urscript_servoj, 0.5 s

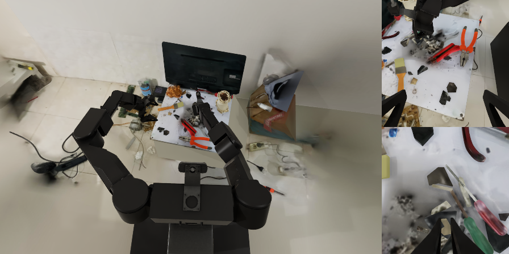R joints -56 -5 46 -27 -37 -10 47, 667 -29 28, 49 12 -86, 25 -97 1, 12. L joints 76 -43 -85 55 58 -70 -15, 526 214 206, 7 -74 -67, -100 -9 0, 99. Camera -149 3 1249, 49 1 -87, 3 -100 1
servoj([-0.9727, -0.0898, 0.7980, -0.4672, -0.6385, -0.1687, 0.8153]) # right
rq_move(224) # right
servoj([1.3340, -0.7451, -1.4821, 0.9644, 1.0160, -1.2271, -0.2569]) # left
rq_move(3) # left

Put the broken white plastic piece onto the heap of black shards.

servoj([-0.9715, -0.0942, 0.7956, -0.4629, -0.6416, -0.1663, 0.8176]) # right
rq_move(174) # right
rq_move(0) # left
